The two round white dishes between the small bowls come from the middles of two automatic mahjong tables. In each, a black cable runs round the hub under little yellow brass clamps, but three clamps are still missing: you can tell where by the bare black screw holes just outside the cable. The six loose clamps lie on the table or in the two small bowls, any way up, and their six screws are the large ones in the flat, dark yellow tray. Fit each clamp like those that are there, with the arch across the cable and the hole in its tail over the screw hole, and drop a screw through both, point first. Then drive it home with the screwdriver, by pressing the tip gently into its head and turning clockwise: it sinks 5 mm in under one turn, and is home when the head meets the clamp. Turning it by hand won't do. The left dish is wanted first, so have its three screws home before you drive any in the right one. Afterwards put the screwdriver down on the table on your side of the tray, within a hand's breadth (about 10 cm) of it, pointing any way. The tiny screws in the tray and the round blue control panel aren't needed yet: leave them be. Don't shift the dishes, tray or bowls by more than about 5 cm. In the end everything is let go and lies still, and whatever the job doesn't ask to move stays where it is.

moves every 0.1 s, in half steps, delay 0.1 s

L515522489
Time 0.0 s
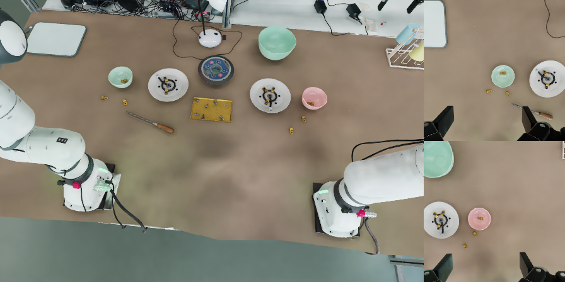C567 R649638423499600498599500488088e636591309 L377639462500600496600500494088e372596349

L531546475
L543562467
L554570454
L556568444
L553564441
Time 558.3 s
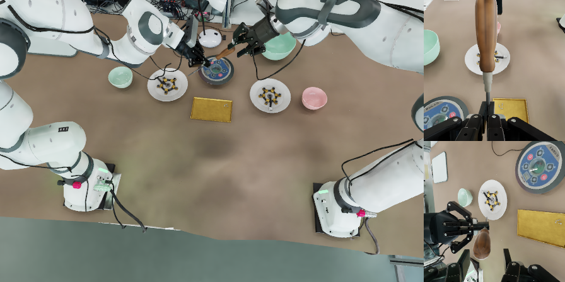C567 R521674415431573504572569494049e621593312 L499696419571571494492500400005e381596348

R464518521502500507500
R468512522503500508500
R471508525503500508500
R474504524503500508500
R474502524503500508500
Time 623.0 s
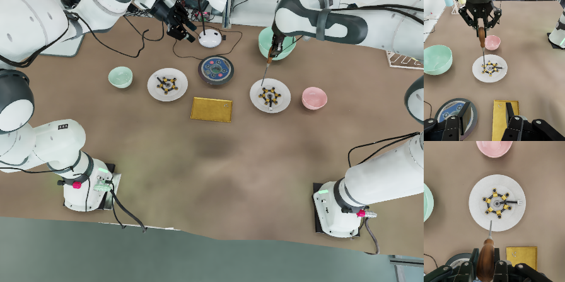C567 R563687426499600504497504400024e622595319 L486659420570571495493500400049e390592316

R491500507494366500490
R490498505492362499490
R490498505492348499490
R488498504492330499490
R489498506492322499490
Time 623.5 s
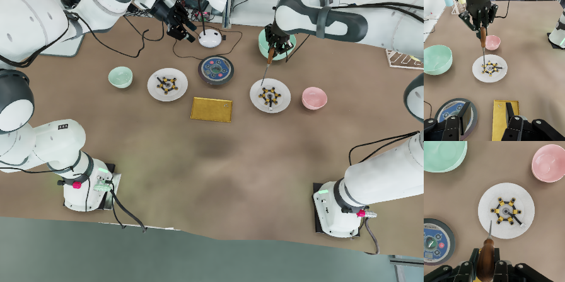C567 R563687426498600503568503427024e622595321 L486659420570571495493500400049e390592316

R491498507492318499490
R491498507494316500490
R493498508494314500490
R495498509494312498490
R495498507494310498490
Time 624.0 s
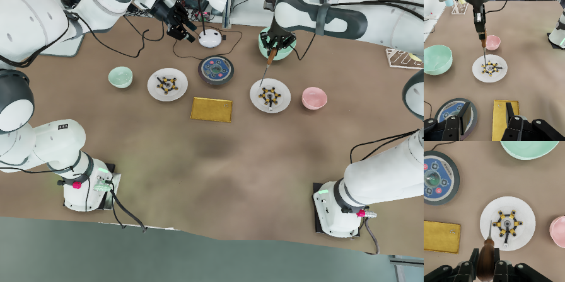C567 R563687425499600500599501513024e623596323 L486659420570571495493500400049e390592316

R495498507494310498490
R495498507493308497490
R495498507493308497490e491510522
R495498509493308497490e492510521
R495498509493306497490
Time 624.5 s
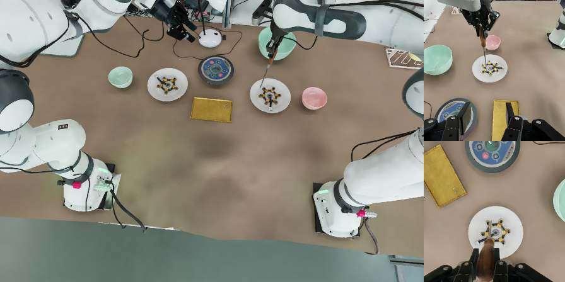C567 R563687425501600500544499590024e623596324 L486659420570571495493500400049e390592316

R495498507493304497490
R495498507493302497490
R493498506494300498490
R493498506494298498490
R495498507494296498490
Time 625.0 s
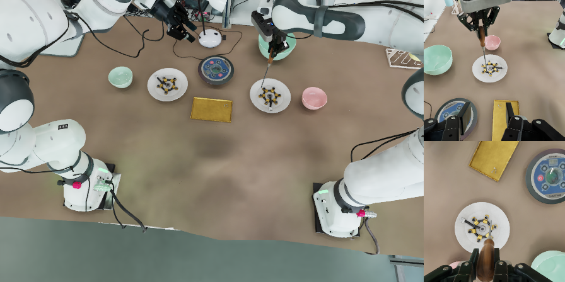C567 R563687425503600501451501587024e623596324 L486659420570571495493500400049e390592316

R497500507496294499490
R497502507496338499490
R497504507498382499490
R498504506498422499490
R498506506498446499490
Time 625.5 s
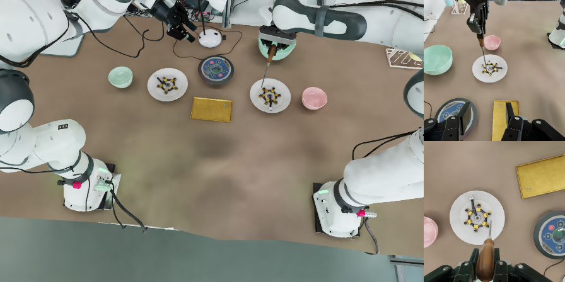C567 R563686426502600501404502528024e623596324 L486659420570571495493500400049e390592316

R499504504498456499490
R499504504498462499490
R500504504498464499490
R500504504498466499490
R499504504498470499490
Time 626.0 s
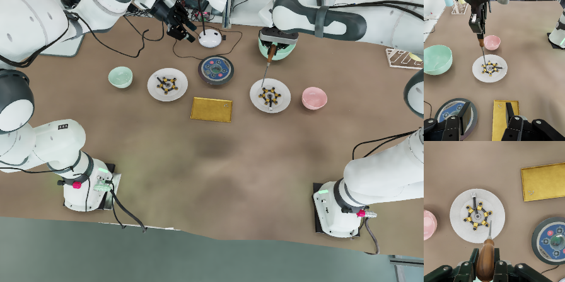C567 R563686426503600502402502519024e623596324 L486659420570571495493500400049e390592316

R499504504500474500490
R497502503500478500490
R497500503500484500490
R497498501500488500490
R497498501500492500490
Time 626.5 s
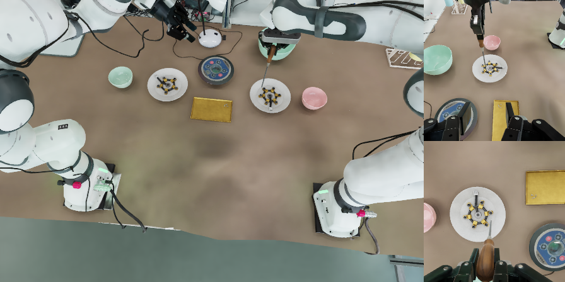C567 R563687426503600502400503510024e623596324 L486659420570571495493500400049e390592316

hold
hold
hold
hold
Re500500500
R500496500e501500498
R500496500e501498496
Re501498496
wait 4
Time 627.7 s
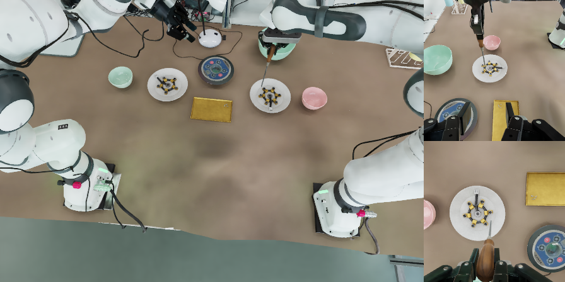C567 R562687426503600502400502507024e623596324 L486659420570571495493500400049e390592316

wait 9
R505504487499500502490
R509510478499500504490
R513514466
R516518459500498506490
R516514463502498507490
R514514473502500505490
R514514480
R508512486
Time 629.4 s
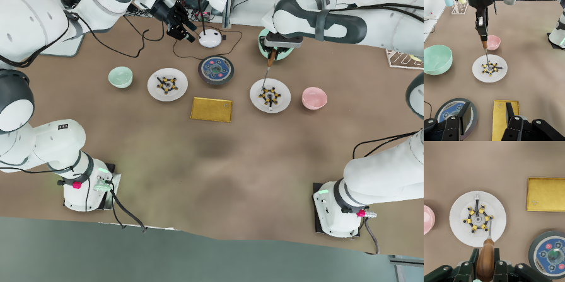C567 R563689423501600500400501506024e623595322 L486659420570571495493500400049e390592316

R504516489
R504518489505500504490
R504518491505500504490
R506518490
R506516490
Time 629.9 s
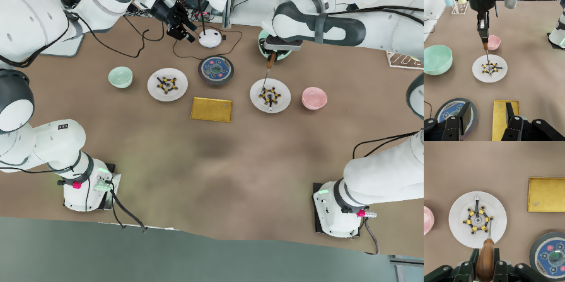C567 R564692422501600500400501506024e623595322 L486659420570571495493500400049e390592316

R505514491
R505510491
R505506493
R507504494
R507504494
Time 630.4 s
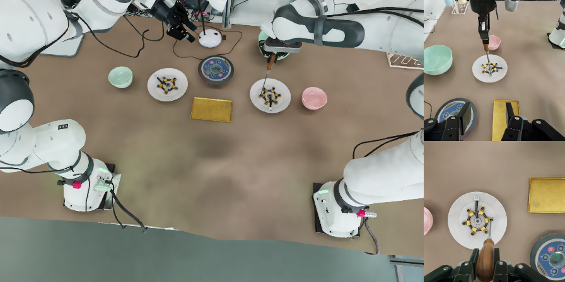C567 R564693422501600500400501506024e623595321 L486659420570571495493500400049e390592316

R507504494
R505502491
R505498491
R503496493
R500496496
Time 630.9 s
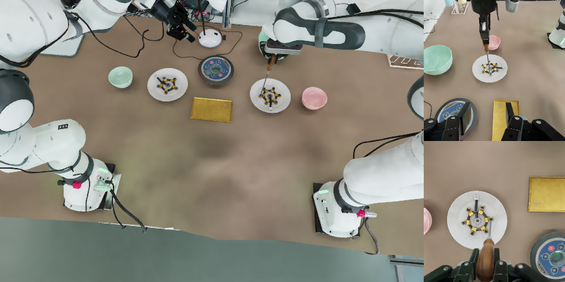C567 R564694422500600502400500506024e624595320 L486659420570571495493500400049e390592316

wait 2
R497502503
R497502503
R497502503
R497502503
R497502503
R497502503
R497502503
R495506502
R495508502
R495508502
R495508502
R496506500
R496506500
R496504500
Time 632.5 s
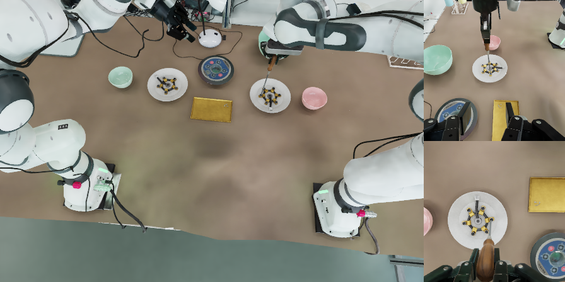C567 R565694421500600502400500506024e624594319 L486659420570571495493500400049e390592316

R497504501
hold
hold
hold
hold
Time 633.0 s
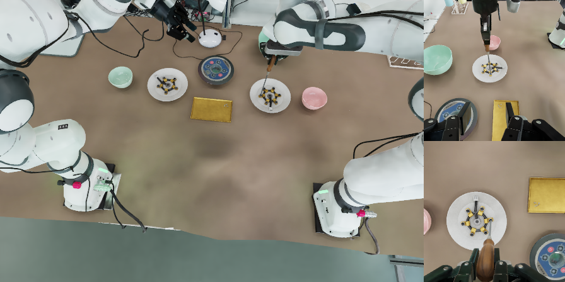C567 R564695421500600502400500506024e624595319 L486659420570571495493500400049e390592316

hold
R499500502
R499502502
hold
hold
hold
hold
R500506500
R502508501
R502506501
R502506501
R502504501
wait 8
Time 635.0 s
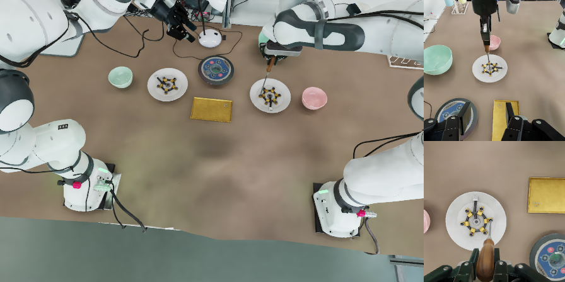C567 R564695421499600502400499506024e624595320 L486659420570571495493500400049e390592316

hold
hold
hold
hold
hold
R501502498
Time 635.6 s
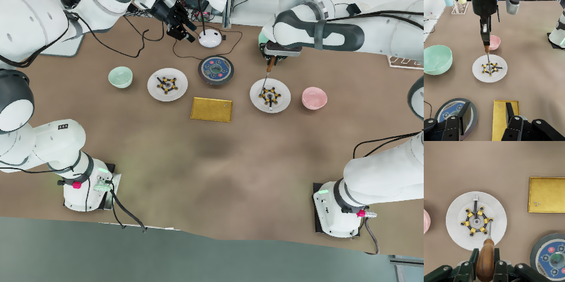C567 R564696421500600502400500506024e624595320 L486659420570571495493500400049e390592316

R501506498
R501506498
R501506498
R501506498
R501506498
R501506498
R501506498
R501506498
R501506496
R501506496
R501506496
R501506496
R501506496
R501506496
R503508499
R501510503
R501510503
R502510501
R502510501
R502510501
R502510501
R503510499
R503510499
R503510499
R503510499
R503510499
R503510499
R503510499
R503510499
R503508499497544501490
R503508499496588500490
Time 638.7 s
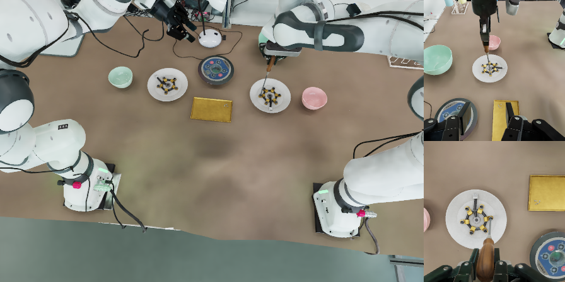C567 R564696422500600503400500508024e624595320 L486659420570571495493500400049e390592316

R501508498496622500490
R499508497495634502490
R497508497495640502490
R495508496495642502490
R493510497494642504490
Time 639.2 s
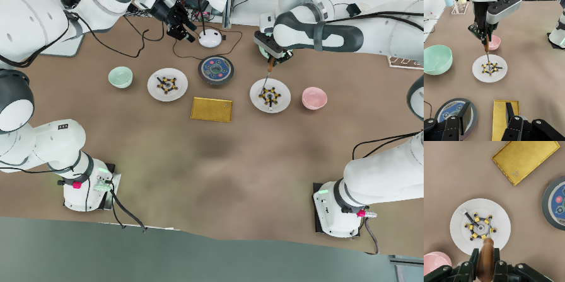C567 R565696422502600503437498577024e623595320 L486659420570571495493500400049e390592316

R492510499494642504490
R494510500494644504490
R495510502494644504490
R497510503493644506490
R499510504493644506490
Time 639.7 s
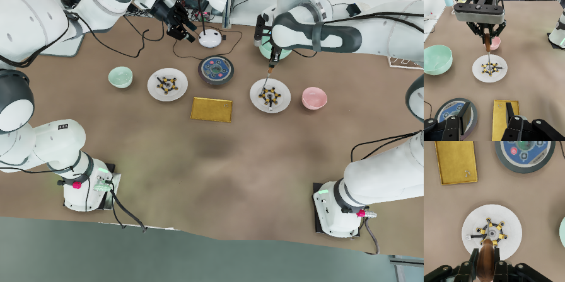C567 R564696421502600503527496596024e623595320 L486659420570571495493500400049e390592316

R498510506493644506490
R499510504493644506490
R497510503493644508490
R497510503493644508490
R497510503495644509490
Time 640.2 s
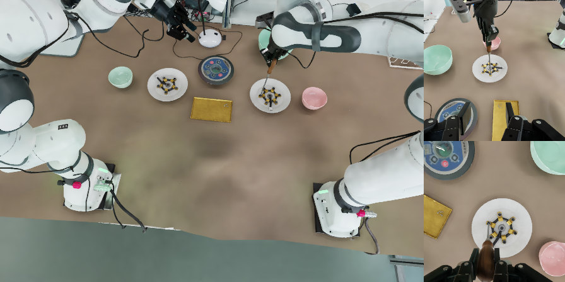C567 R564696421503600503594497533024e622595320 L486659420570571495493500400049e390592316

R497510501495644507490
R496510500493644506490
R495510496493644508490
R495510496493644508490
R493510495493644508490
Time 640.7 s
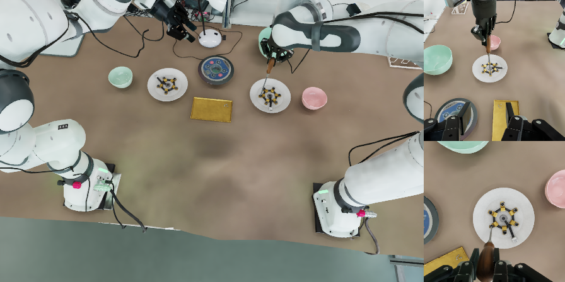C567 R565697422503600503581500441023e622595320 L486659420570571495493500400049e390592316

R491510495495644509490
R490510494495644509490
R490510494495644509490
R493510497495644509490
R494510498495644507490
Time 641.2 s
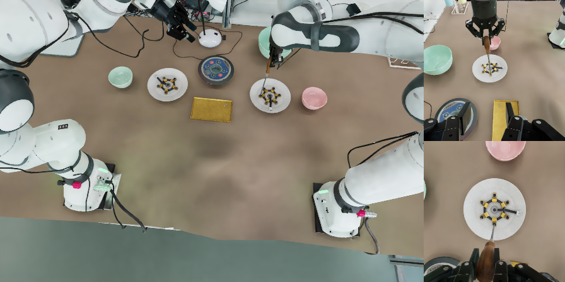C567 R565697422503600502499502400024e621595320 L486659420570571495493500400049e390592316

R496510499495644507490
R498510499495600507490
R500508500495556507490
R500508500494524504490
R503508499494512504490
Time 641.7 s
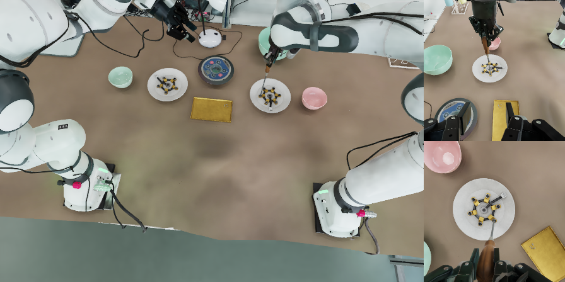C567 R564697422502600502435503424023e621595320 L486659420570571495493500400049e390592316

R501508498494506504490
R501508498494504504490
R501508498495502502490
R500508496
R500508496
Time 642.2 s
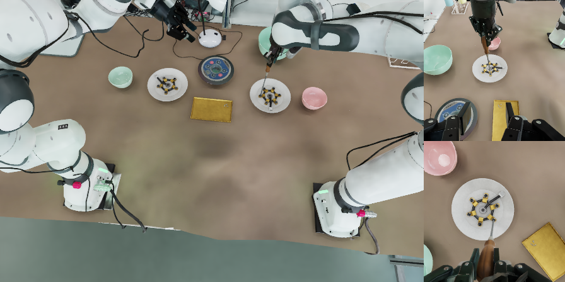C567 R564697422500600502432501427023e621595320 L486659420570571495493500400049e390592316

R500508496
R500508496
R500508496
R500508496
R500500496 L523520500501502498500
R500492496 L546540498
R500484496 L565556497501502496500
R500468496 L577572495500504494500
R500452496 L580576498498506493500
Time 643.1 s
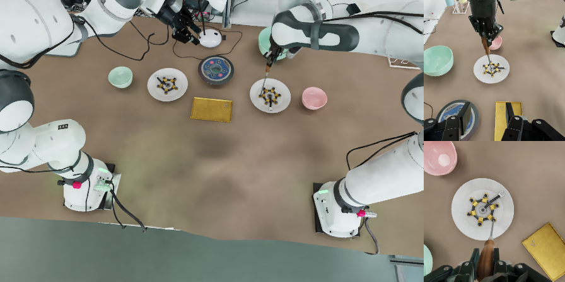C567 R564697422500600502432501427023e621595320 L491663420570571497494503400049e390592318

R500436496 L579576500497506492500
R493434495498484506490 L559552503495506492500
R489438496498468512490 L539530504493506491500
R482444491501454515490 L523512507493504491500
R480446490502448518490 L515500510497502492500
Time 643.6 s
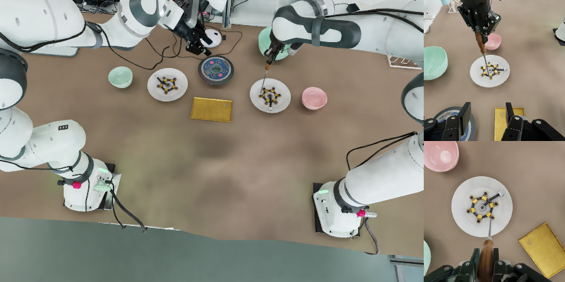C567 R563694423498600501437499422022e621595320 L501674418571571496492503400049e386592329

R476446491504446519490 L514496508
R473446492507446520490 L513498505
R469448492509446521490 L512498502
R468448490512444520490 L510502502
R466450489514444520490 L506502502
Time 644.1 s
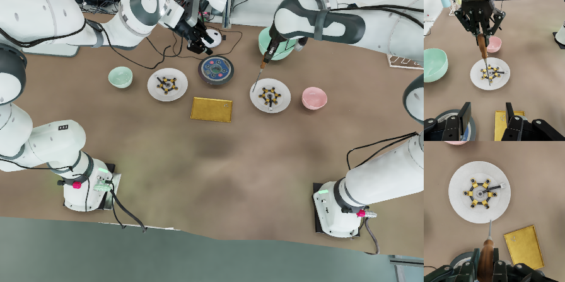C567 R558691423487599500465495406022e622595319 L502673419572569496492502400049e385592332

R463450486514444520490
R461452483516446519490
R460452482516446519490
R458452482518446520490
R456450481518446520490
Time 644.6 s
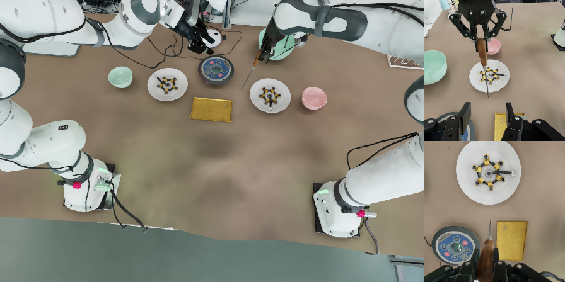C567 R550689423476597501497500400022e622595319 L503673420573568494491501400049e384592334

R456450481521446519490
R455450483523446519490
R455450483523448519490
R455450483524448520490
R455450483525448518490 L496500500
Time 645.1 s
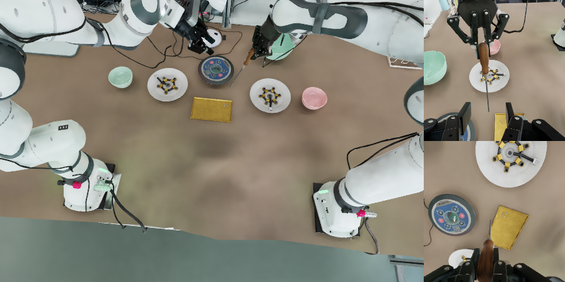C567 R541686422465594501527512404022e621595318 L503673420573568494491502400049e384592334

R455452483527448519490
R453452482527448519490
R453452482529450520490
R454454485530450518490
R454454485531450518490
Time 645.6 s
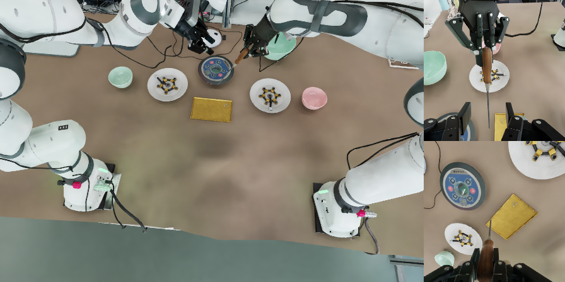C567 R533684421454589502551528419022e621595318 L503673420573568494491502400049e384592334

R454454485531450518490
R454456487533452519490
R457458488533452519490
R457460488535452520490
R469462490527464514490
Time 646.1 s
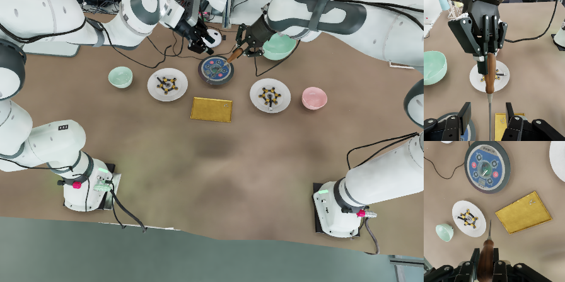C567 R525681420445583504567547442022e620595318 L503673420573568495491502400049e384592334

R471462493527466514490 L496502499
R471462493527466514490 L497504497
R471464493525470514490 L499504497
R472466494527470514490 L499504497
R471466493530466516490
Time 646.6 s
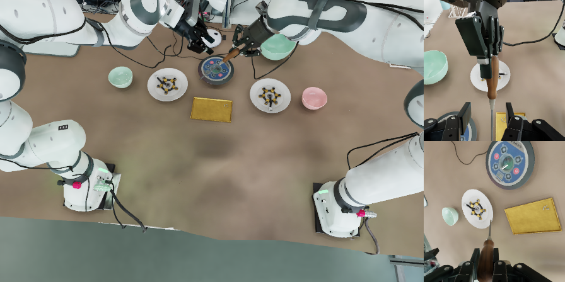C567 R522680419439579504572558462022e620595318 L503673420573568495491502400049e385592334

R472466494528468515490
R472466494530466516490
R472466496534464517490
R476466495528472515490
R480468497519480512490
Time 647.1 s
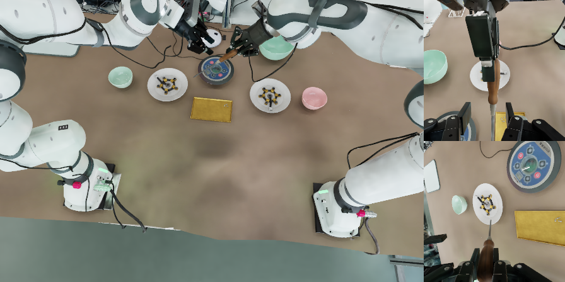C567 R519680419433574505573567485022e620594318 L502674420573568495491502400049e385592334

R484468496512488507490
R484466496508490507490
R484466496508492507490
R484466496508492507490
R486468497507494505490
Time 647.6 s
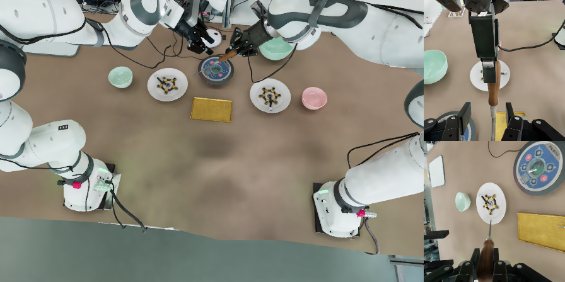C567 R518679418431572505572569491022e620594318 L502674420573568495491502400049e385592334

R490472498505496504490
R494478498
R501486498
R503494497
R504498495
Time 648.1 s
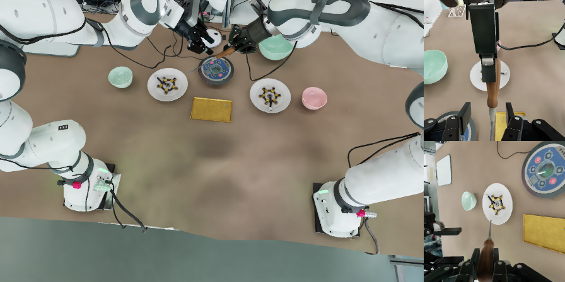C567 R516676419429571506570571495022e620594317 L502674420573568495491502400049e385592334

R502502494
R502502494
R502502494
R503502497
hold
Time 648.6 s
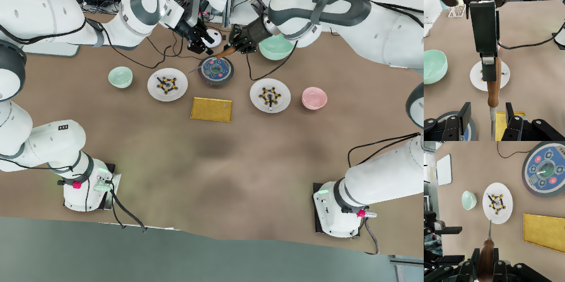C567 R516675418429571506570571495022e620594317 L502674420573568495491502400049e385592334

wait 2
L512512496499502502500
L524524494
L526524495
L534530496501500503500
L539534498
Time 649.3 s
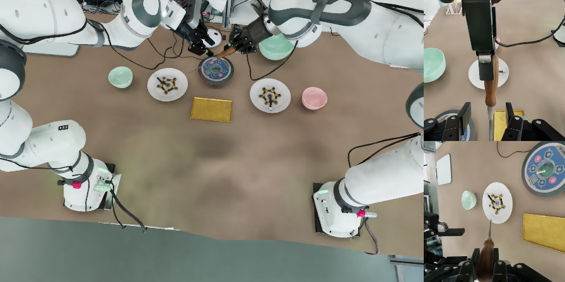C567 R516676418429571505570571495022e620594317 L503675418571570495490502400049e385592334

L541534499
L536528501
L533526502499502497500
L530524505
L532522506
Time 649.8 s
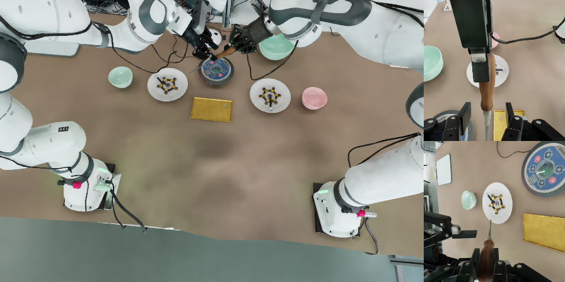C567 R517675418429571505570571495022e620594317 L506679417569572495490503401049e384593339

L535520505
L534518507501500498500
L532518506
L529512509
L526508510
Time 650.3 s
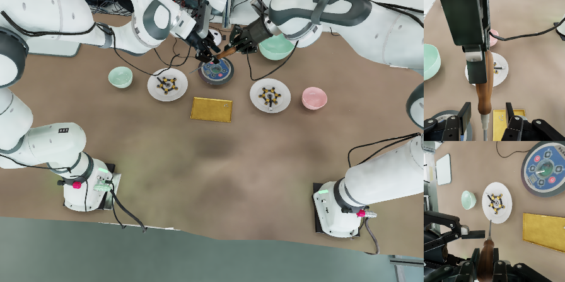C567 R517676418429571505570571495022e620594317 L509682416568573495490503401049e383594343

L522504510
L521504512
L522502510
L522502510
L521504508
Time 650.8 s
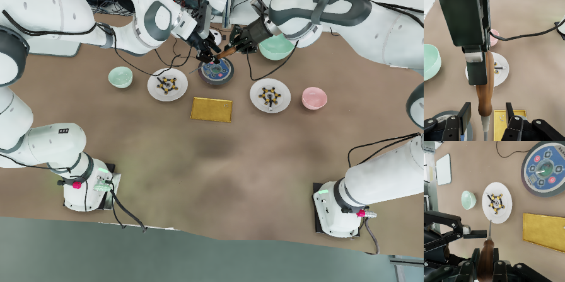C567 R517676418429571505570571495022e620594317 L509682417568573496490504401049e383595344

L515506506
L507504503
hold
hold
L498496499
